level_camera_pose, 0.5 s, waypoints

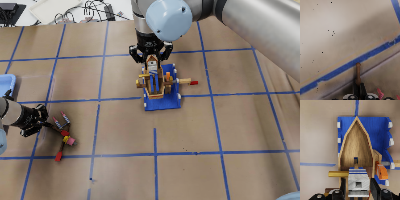R -18 519 370, 2 100 -9, 100 -1 9, 42. L -460 682 208, 10 99 8, 43 -12 90, 8. Camera 698, -5 91 41, 100 5 0
R496630342502600491600499509042 L385670302510599508543488590008

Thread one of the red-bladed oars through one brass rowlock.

R505612325475592469593532520022 L404655313519597518556474579000
